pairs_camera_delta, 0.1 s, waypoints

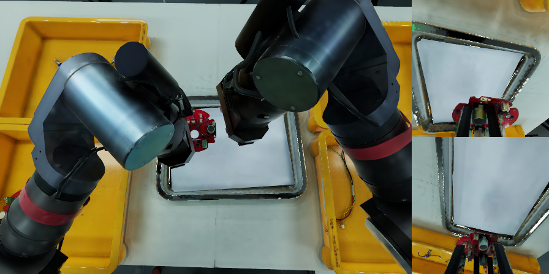R 45 -37 462, -25 22 94, 24 96 -16, 32. L -51 -2 489, 20 12 97, -25 -96 16, 15. Camera 589, -1 -29 -96

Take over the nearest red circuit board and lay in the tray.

R: position x=+1 y=+0 z=+0 rotation rx=+0.0 ry=+0.1 rz=+0.0 grip=-1 | L: position x=+11 y=-4 z=+1 rotation rx=+0.0 ry=-0.3 rz=-0.5 grip=-15
